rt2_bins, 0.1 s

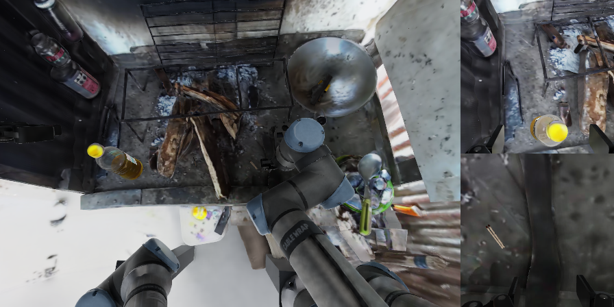R 417 -189 83, 0 0 -100, 12 -99 0, 62. L 404 373 410, 47 -2 -88, -5 -100 0, 88. Camera 239 -52 813, 29 4 -95, 5 -100 -3

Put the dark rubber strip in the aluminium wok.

0 128 128 127 128 128 128 76 128 128 128 128 128 128 0
